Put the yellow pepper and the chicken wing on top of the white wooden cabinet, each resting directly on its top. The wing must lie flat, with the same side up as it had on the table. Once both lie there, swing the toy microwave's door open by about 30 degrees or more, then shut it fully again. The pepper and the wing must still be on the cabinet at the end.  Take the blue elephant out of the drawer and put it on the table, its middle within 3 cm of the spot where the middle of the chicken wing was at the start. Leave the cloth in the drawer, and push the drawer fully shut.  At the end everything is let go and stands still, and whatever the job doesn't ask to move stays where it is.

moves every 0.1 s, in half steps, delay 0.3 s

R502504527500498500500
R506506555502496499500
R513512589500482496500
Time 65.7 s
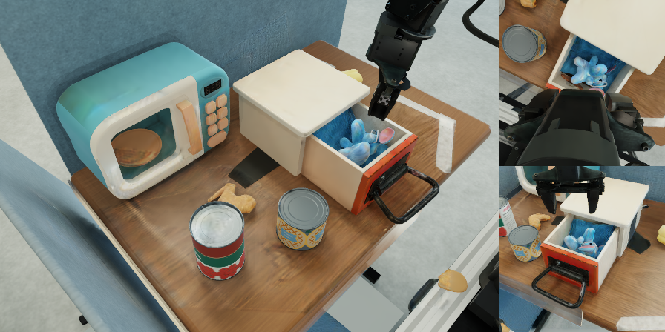C548 R540576342489599499465496407050

R519516611500468494500
R523524628497462493500
R524528634496460491500
R524542636496458489500
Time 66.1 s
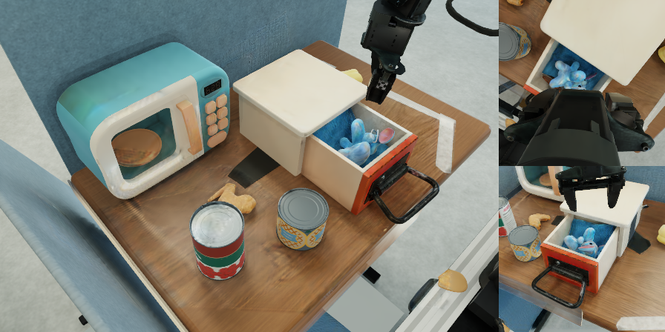C548 R541577354491600501478499403050

R524554634496454489500
R521566616496460489500
R517574601495466491500
R514568565495478493500
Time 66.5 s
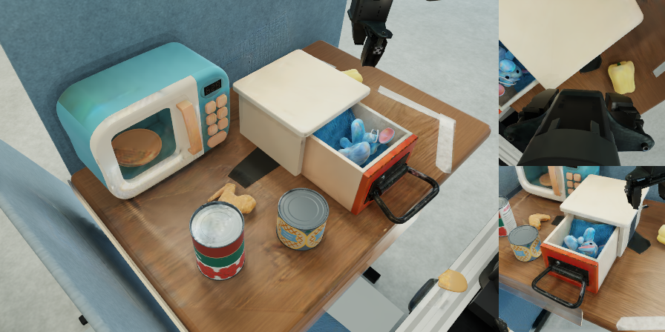C548 R543582380496600501511501401050

R516560543498492494500
R512532521
R511512511
R512500508
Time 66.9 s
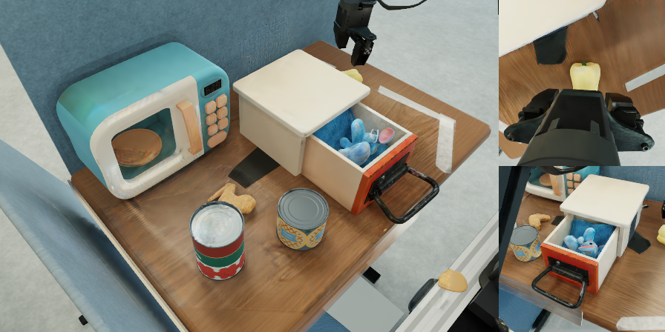C548 R544594397499600497531498405050

R512500508
R512500508
R510502505
R507502502
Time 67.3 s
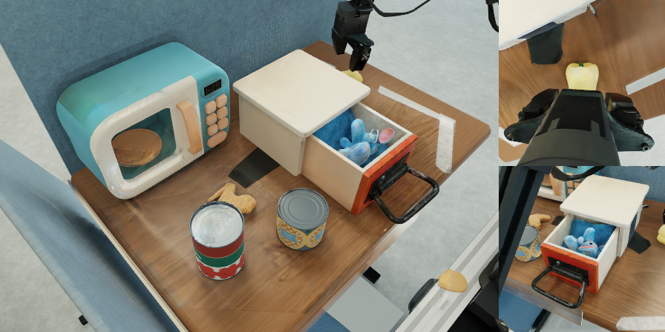C548 R544597398500600497532497405050

hold
hold
hold
R503520497498500501500
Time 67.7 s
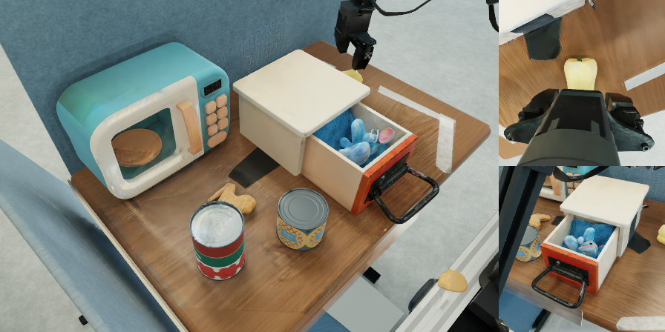C548 R545597399501600498532497405050

R505540492496502500500
R505548492
R505554490
R502546495
R500544494
R498528494498500501495
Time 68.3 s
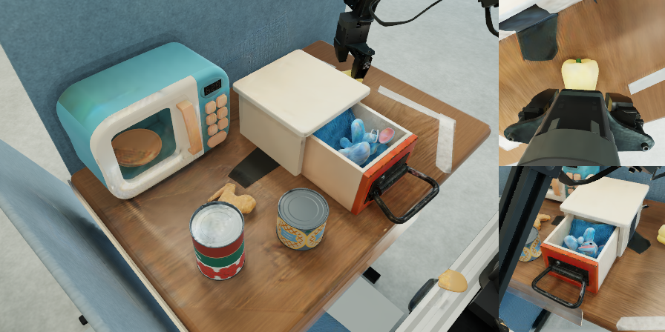C548 R546603399501600498532498405050

R500514494498502501495
R499502496498500501494
R499502496498500501494
R499502496498502501494
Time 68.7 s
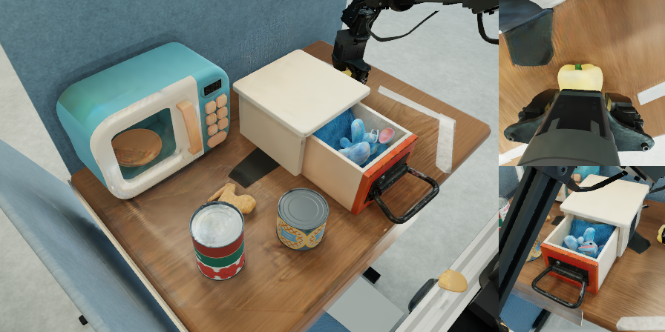C548 R546609399501600497531497405048

R499500496498502501494
R499502496498500501494
R499502496498500501495
R499502498498500501495
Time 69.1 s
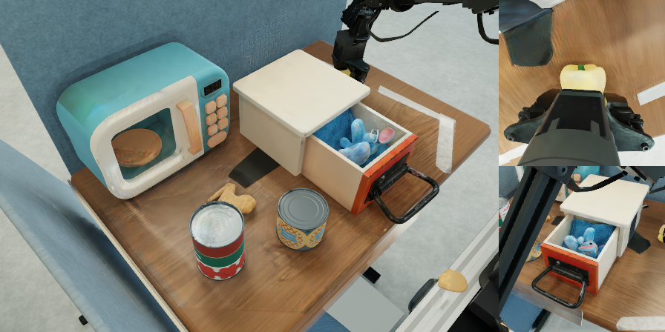C548 R546610399501600497531497405042

R500474500502500499507
R498446505504502500500
R498434505
R498430505
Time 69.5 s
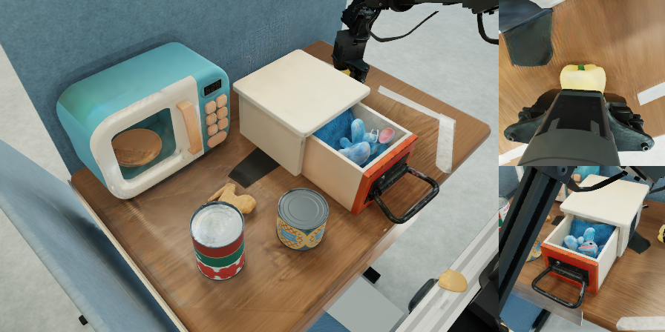C548 R546610399501600497531497405040

R498452505
R498476505
R499490503
R499490503
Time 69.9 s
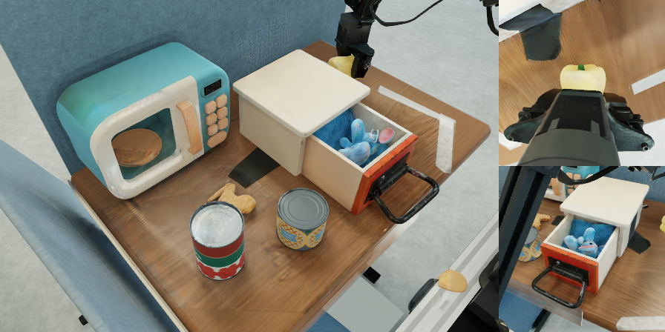C548 R546601398501600497531497405040

R499492503
R499492503
R498494501
R498494501
R498496501
hold
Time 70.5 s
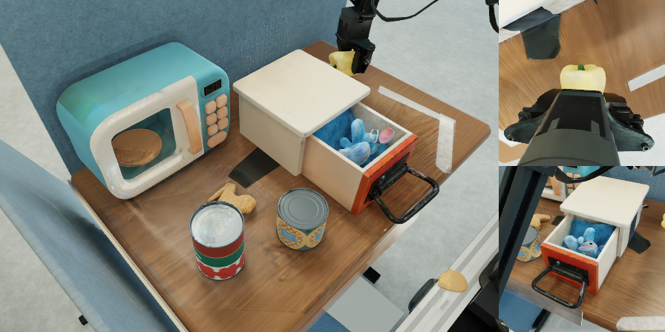C548 R546599398501600498531497405040

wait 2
R492478497500494500500
R484456493500488500500
R471430485503476501500
R456418474503462501500
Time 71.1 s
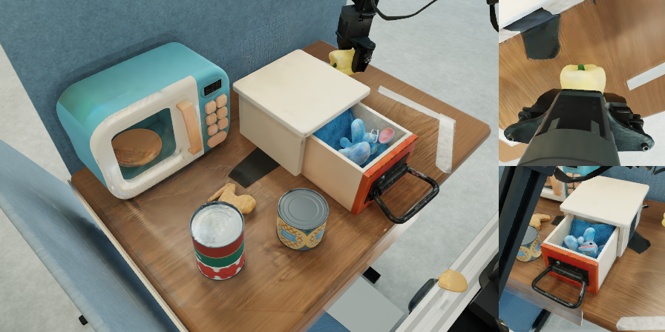C548 R546598398501600497531497405040

R430420458502452499500
R415430447500448500500
R409462443500452500500
R409488443500456500500
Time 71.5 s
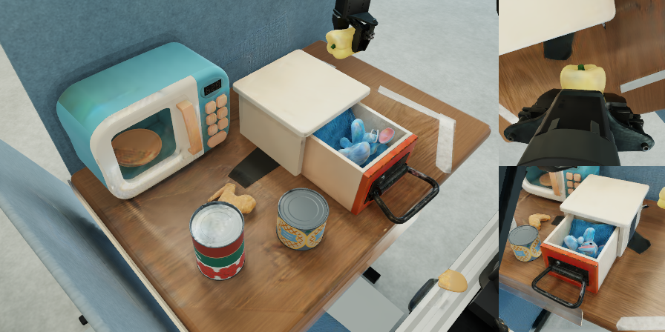C548 R541585395501600498546497411040

R433522455497468499500
R456546470497482497500
R482546486497492497500
R495540493
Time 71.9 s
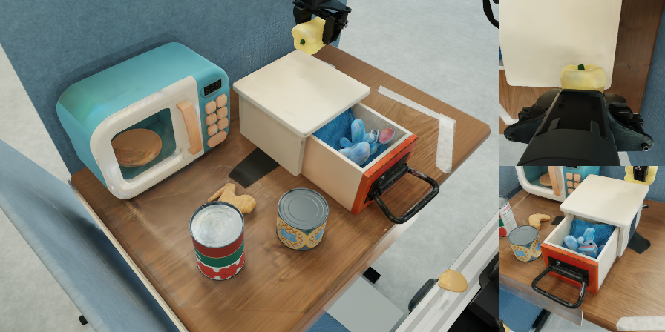C548 R525578384502600498571498429040

R499524496499498498514
R497516497499496498510
R497512499500496500507
R497510499
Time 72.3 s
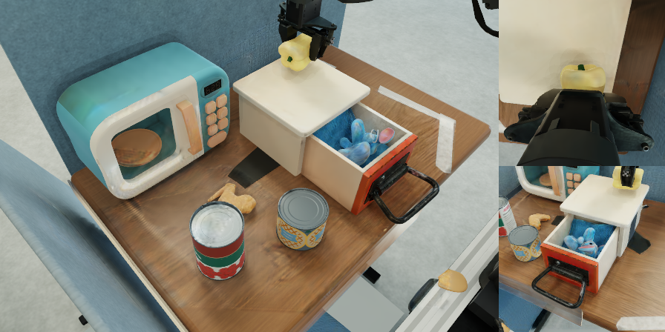C548 R521583382502600498574497432042

R497510499
R497510499
R497508499
R499506498
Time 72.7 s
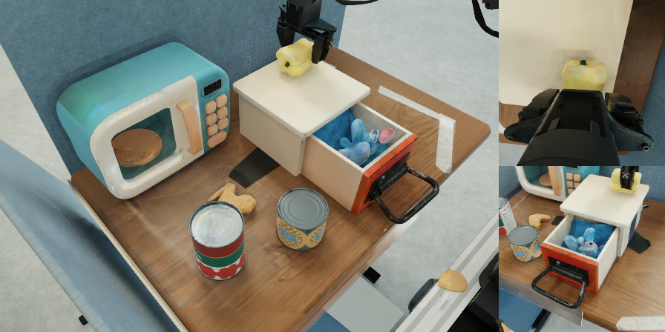C548 R521583382502600498574497433049

hold
hold
hold
hold
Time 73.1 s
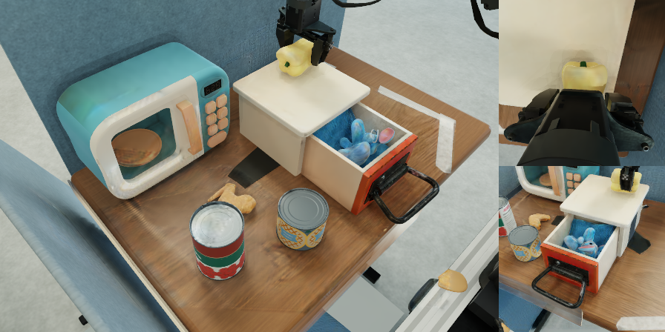C548 R521584382503600498574496433049

R498468501500502500500
R496436501503502501500
R495426498
R495432491503504501500
R485454461501516504495
R476476432500524506495
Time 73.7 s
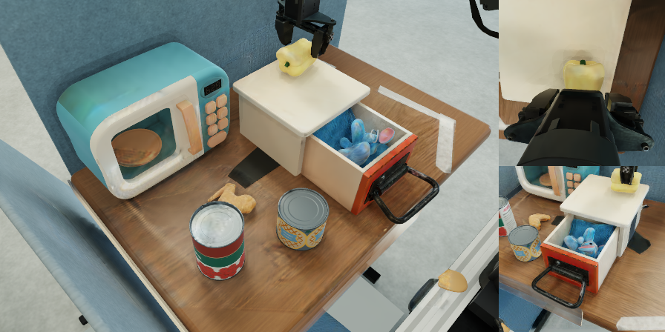C548 R520579382503600497575496434049

R461500399499536509500
R451516384500550511500
R452534375497554510500
R453546377497554510500
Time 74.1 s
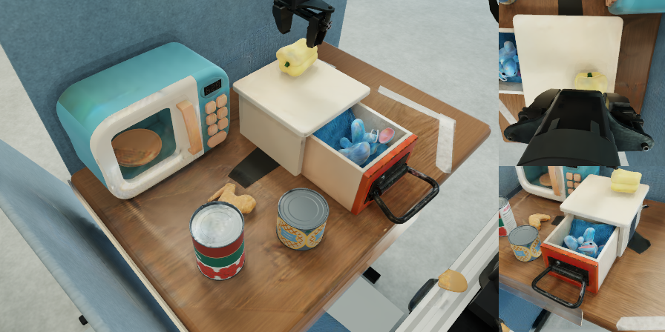C548 R517573373501600498565498424045

R461562387495554510500
R467570391497552510500
R477578406494548507500
R484584418493540505500
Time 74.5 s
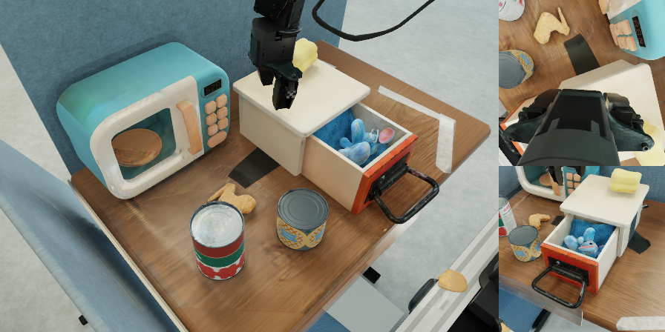C548 R507582350494600498529500404045

R493570449496526501500
R500558466497510499500
R499528487
R503510497
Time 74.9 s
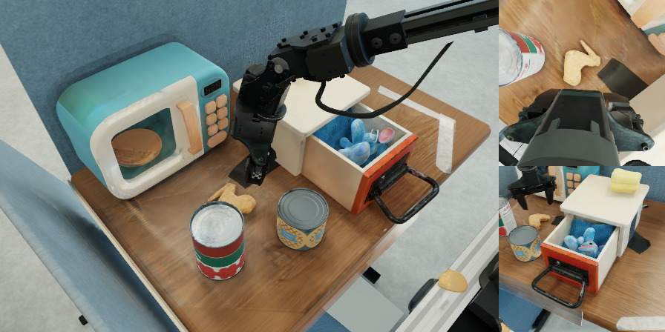C548 R502597332486599498497497400045

hold
hold
R496520501
R492540501500500500500
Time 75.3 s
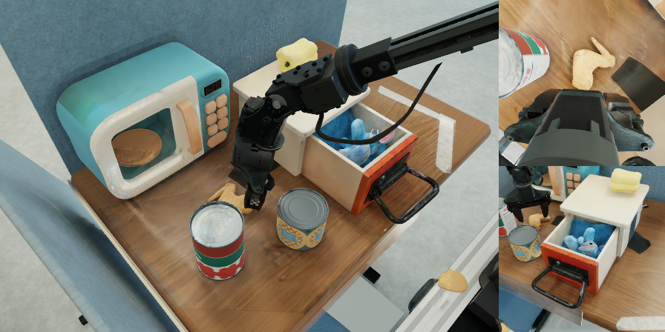C548 R502602329486599497495496400045

R496550500
R497548497
R499528496497500499495
R500512496497500499495
R499500498500500500494
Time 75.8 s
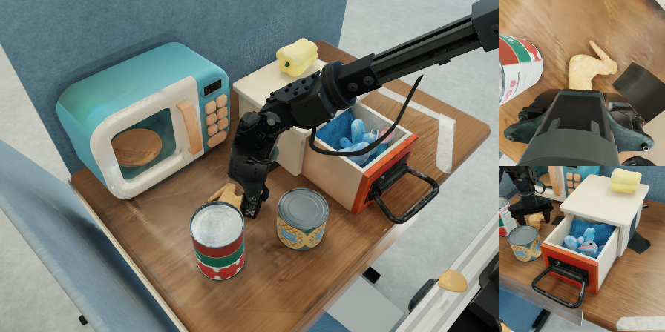C548 R500609329485599498494497400045

R499500498500500500494
R499498498500500500494
R499500498500500500494
R499498498498500501494
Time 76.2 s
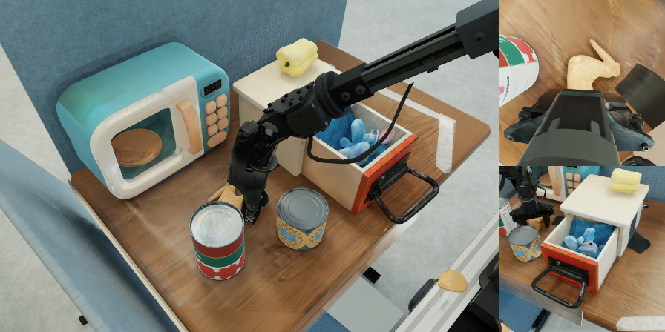C548 R500612329486599498494497400039

R500500500500500500494
R501500502500500500494
R500500500500500500494
R500500500500500500494
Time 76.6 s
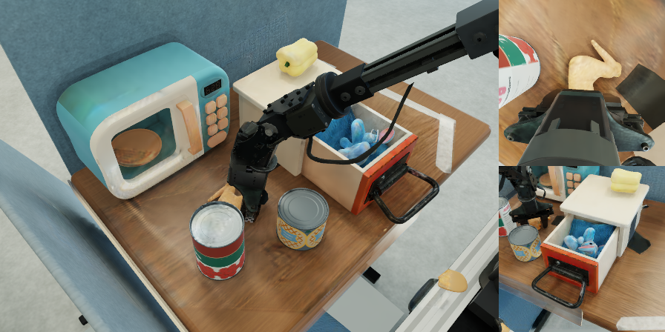C548 R500612329486599498495497400031

R500500500500500500494
R500500500500500500495
R500500500500500500495
R498474507501502502507
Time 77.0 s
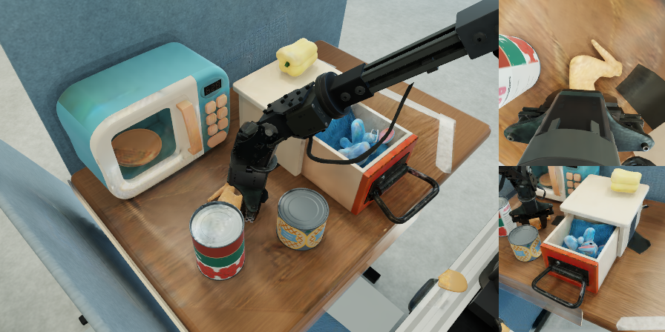C548 R500612329486599498495497400026

R499448515
R502436516
R501432515503500503500
R501458513
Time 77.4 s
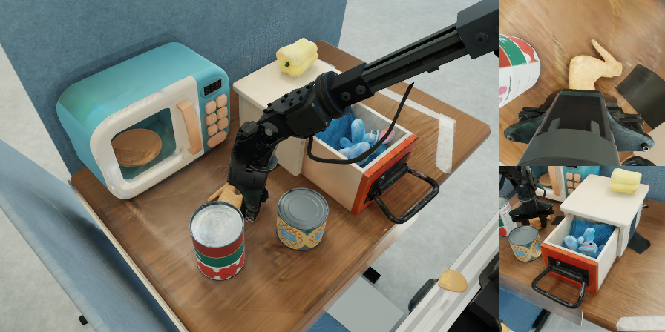C548 R500610329487599497495497400026

R500480511
R503494507
R501494508
R501496508
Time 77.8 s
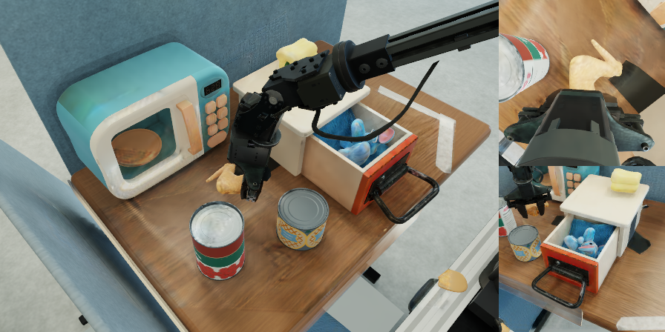C548 R500601329485599497495497400026

R501494508
R500496506
hold
hold
hold
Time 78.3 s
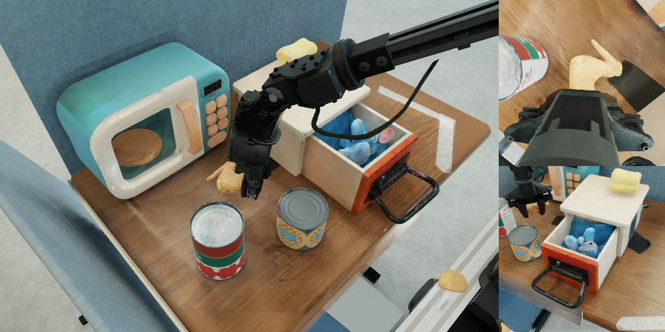C548 R501601330486599497494497400026

hold
R504480505501506502500
R506460510500514500500
R517434528500538500500
R526420539501554502500
R539420558501566502500
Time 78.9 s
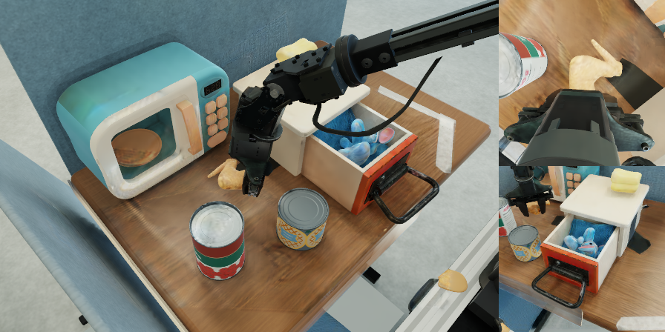C548 R501598331486599498493497400026

R548424569501572502500
R556458573501566502500
R559488570501560502500
R547522550499542498500
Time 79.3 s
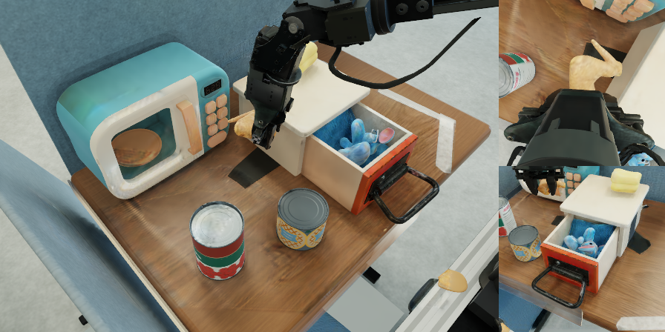C548 R507584339487599503455497411026

R532542533499524498500
R515544511497510499500
R505538502
R502524499497502499514
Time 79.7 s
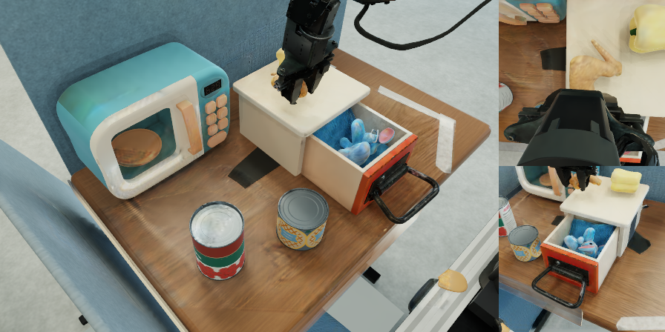C548 R516581352488599508427497431026

R499514498497502499513
R499510498500502500508
R499510498
R501510497
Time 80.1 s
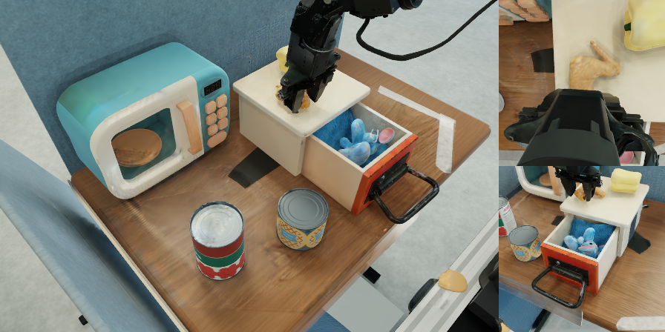C548 R518585353488599508426497433034

R499508498
R499506498
R499504498
hold
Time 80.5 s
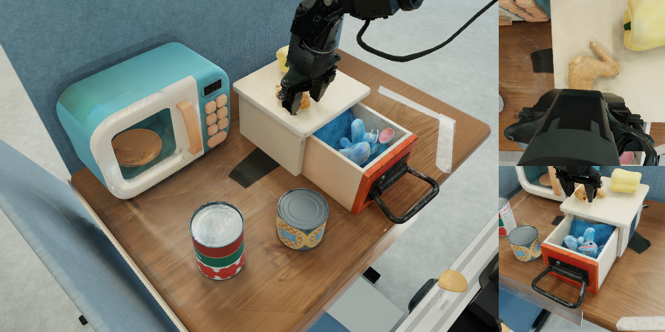C548 R518585353488599508425497433038

hold
hold
hold
R499474498
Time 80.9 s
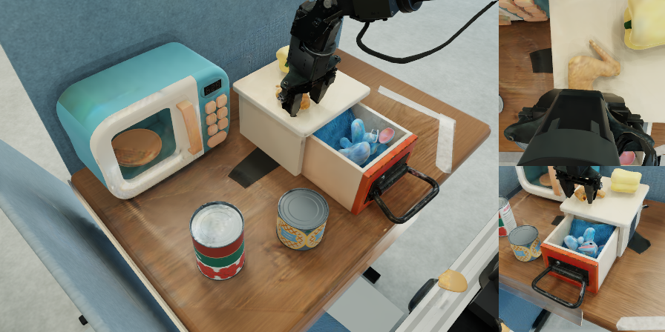C548 R518586353488599508425497434038

R498448494501498502500
R493442492501498504500
R482440492505498507500
R452466480513496512500
R423486474521496520500
R401516465530490527500
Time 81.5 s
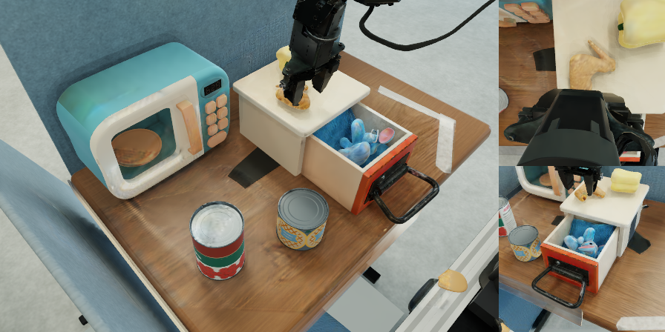C548 R518580353488599508425497434038

R395540461535490529500
R403552458531490525500
R413552463525490520500
R429532478517492515500
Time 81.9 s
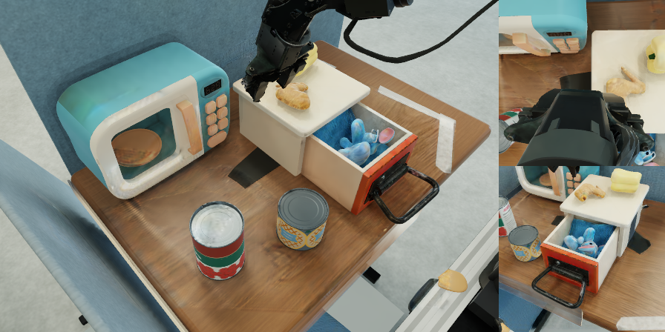C548 R502578349472592526426496433038

R444520489509494507500
R467508498504498505500
R482496498
R493494498
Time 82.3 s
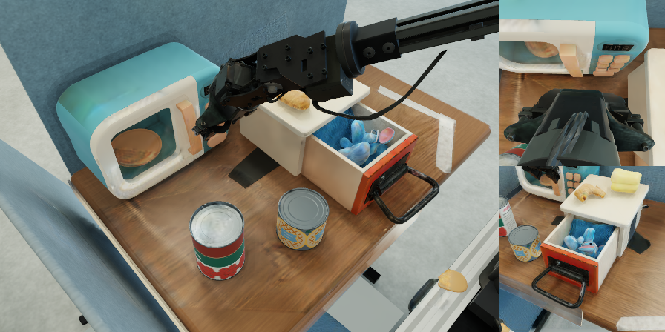C548 R488587344460584538429498430038

R495494498
R495494498
R495492498
R495494498
R495496498
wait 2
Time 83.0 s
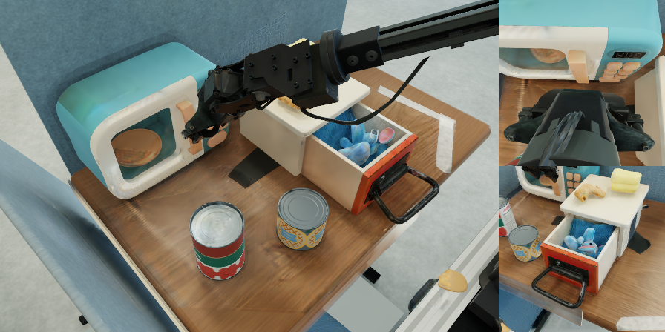C548 R485588344459582539429498430038

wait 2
R494512513
R487520527502500499500
R484528532
R486528531499502498500
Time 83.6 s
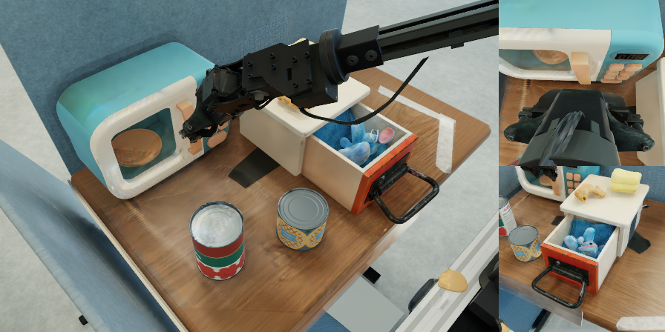C548 R484588344458582539429497429038

R494518524499502498475
R501508515499502498475
R503502507499502498484
R502502506499502498494
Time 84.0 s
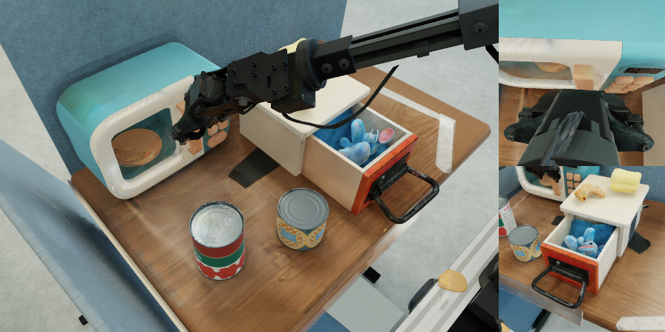C548 R480592347458582539430498429033

R502500506500502500494
R504502505500502500494
R512500491499512498504
R520498475499522498500
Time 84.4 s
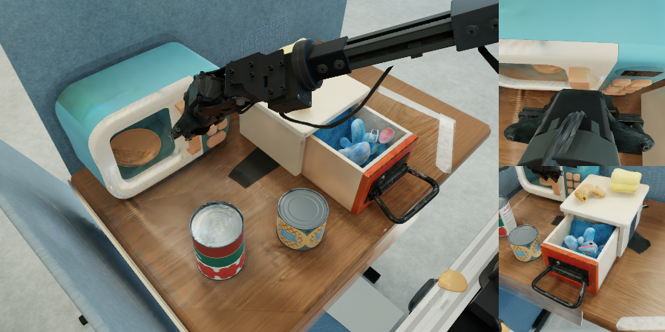C548 R480592348458582539430498429019

R525500458499536498500
R526500451500544500500
R520500447500546500500
R515502445500544500500
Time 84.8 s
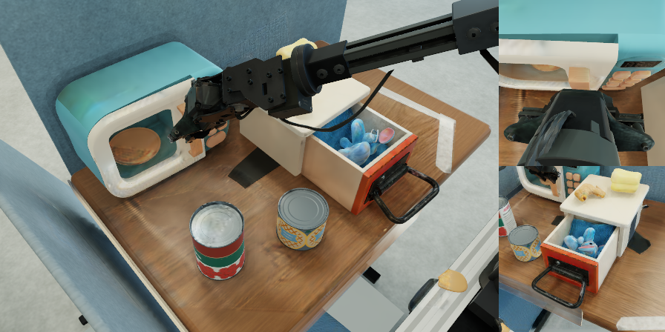C548 R481592346462582543423498436019

R508504443500544500500
R506504444500546500500
R502504456500536500500
R502502465498528501500
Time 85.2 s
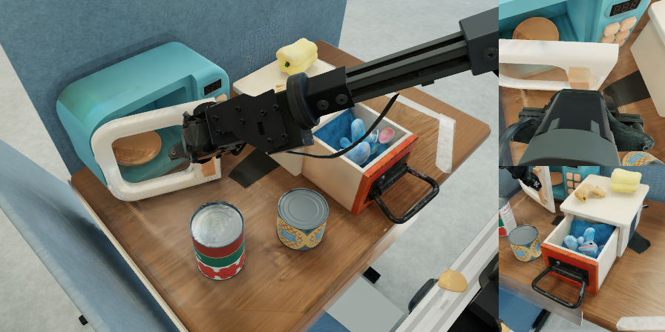C548 R485592335478582552407498464019

R501502480498516501500
R502502493498508501500
R500502496
R501502497
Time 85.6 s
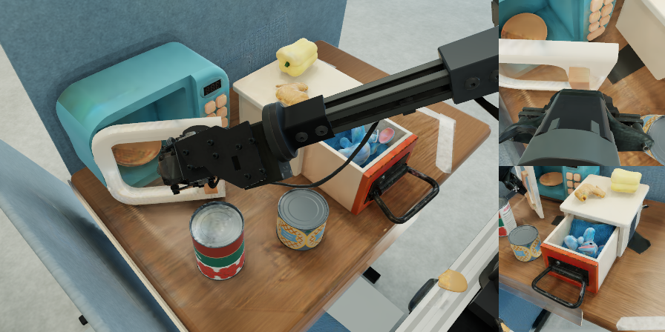C548 R485592328490582556401499484019

R503502497
R503502497
R501502497
hold
R505500513500490500500
R506498526502478499500
R504498544502464499500
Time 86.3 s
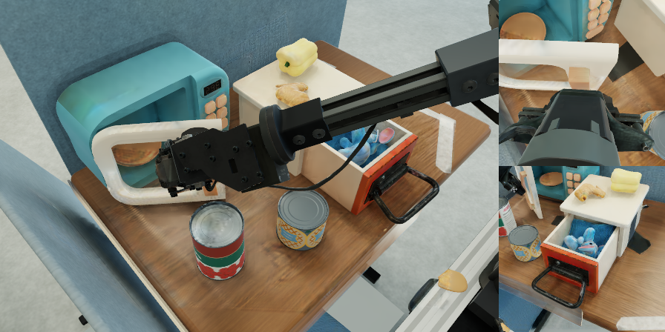C548 R485592328491582556401499486019

R500498556502458499500
R497500559500456500500
R494500556501456502500
R487500556503458501500
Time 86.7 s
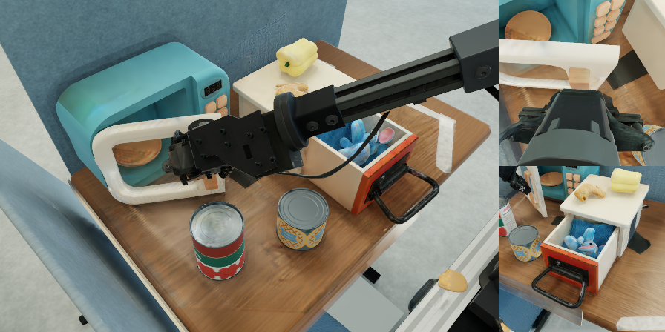C548 R485592332482583553404498471019

R481498557503458501500
R480500548501464502500
R484500542501470502500
R486500531503478501500
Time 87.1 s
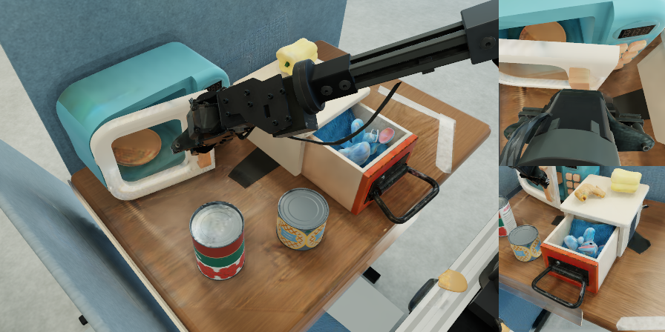C548 R483592342467583545418498443019

R488500526503482501500
R494500517503490501517
R499500513503496501517
R498500507503498501512
